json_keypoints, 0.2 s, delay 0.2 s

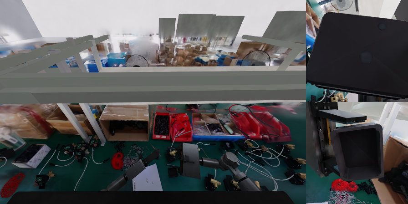R 322 -89 271, 12 99 9, 94 -14 32, 74. L 331 -7 259, 56 -81 14, -34 -7 94, 68. Base. Camera 71 -2 837, 78 0 -62, 0 -100 0
{"right": {"points": [307.8, -207.7, 259.8, 278.3, -82.3, 256.0, 366.3, -95.9, 286.2]}, "left": {"points": [263.1, 90.6, 242.7, 315.7, -10.4, 300.9, 345.5, -4.0, 217.9]}, "base": [0.0, 0.0, 0.000]}

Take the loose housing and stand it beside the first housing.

{"right": {"points": [307.8, -207.7, 259.9, 278.1, -82.4, 255.8, 366.2, -95.8, 286.1]}, "left": {"points": [258.8, 90.2, 246.4, 315.3, -8.8, 297.6, 338.1, -5.3, 231.7]}, "base": [-0.1, 0.0, 0.000]}
